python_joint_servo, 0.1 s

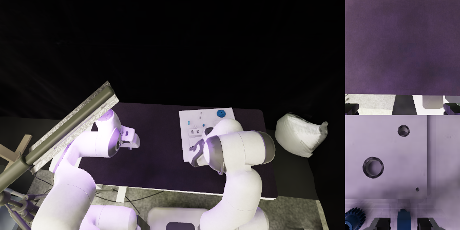R joints 6 19 0 -152 -1 171 48, 407 -205 32, 0 0 -100, 8 -100 0, 26. L joints -1 -39 0 -159 1 120 46, 328 243 305, 0 1 -100, -5 -100 -1, 78. Camera -102 -42 1215, 56 3 -83, 2 -100 -3
right.servo_j([0.109, 0.323, 0.001, -2.657, -0.026, 2.983, 0.841])
right.gripper.move(0.026)
left.servo_j([-0.016, -0.678, -0.008, -2.767, 0.011, 2.087, 0.802])
left.gripper.move(0.078)

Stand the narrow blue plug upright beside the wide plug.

right.servo_j([0.108, 0.271, 0.003, -2.668, -0.024, 2.941, 0.840])
right.gripper.move(0.025)
